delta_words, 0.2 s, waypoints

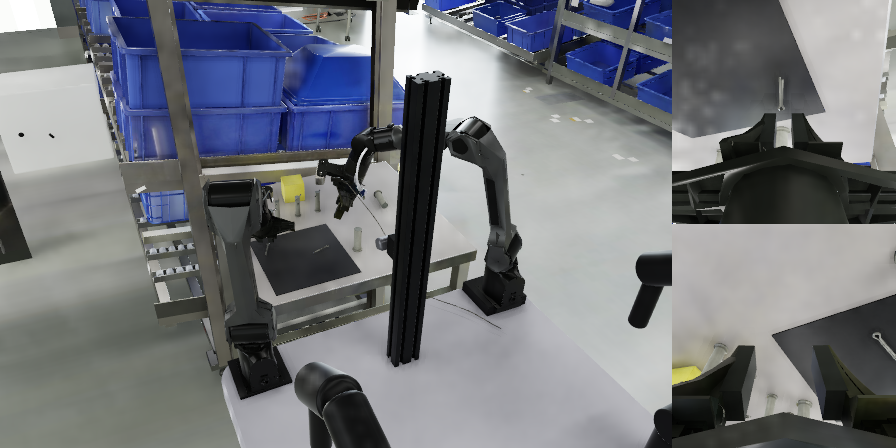R 9 799 1253, -30 94 16, -10 14 -99, 41. L -182 838 1171, 2 84 55, -100 2 1, 15. Camera 870, 0 56 83, 100 0 0

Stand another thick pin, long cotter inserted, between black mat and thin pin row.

R right 38 up 4 near 33 tipnear 8 ccw 17 open 1 L right 1 up 4 near 1 tipaway 1 cw 1 tipleft 1 open 1
